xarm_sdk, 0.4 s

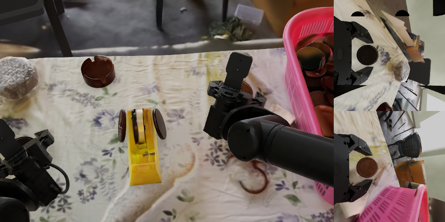R 692 -157 9, 70 -32 -64, -42 -91 0, 93. L 547 409 8, 54 45 -71, 64 -77 0, 92. Camera 153 72 775, 53 -3 -85, -6 -100 0
right.set_servo_cartesian([691.8, -157.4, 8.7, -180.0, -50.1, -25.1])
right.set_gripper_position(736)
left.set_servo_cartesian([546.7, 409.3, 7.6, -179.9, -45.1, 39.8])
left.set_gripper_position(728)

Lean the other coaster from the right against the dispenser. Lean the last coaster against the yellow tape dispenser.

right.set_servo_cartesian([693.1, -157.7, 10.6, -179.9, -50.5, -25.2])
right.set_gripper_position(510)
left.set_servo_cartesian([546.9, 408.6, 9.5, -180.4, -45.1, 40.1])
left.set_gripper_position(510)
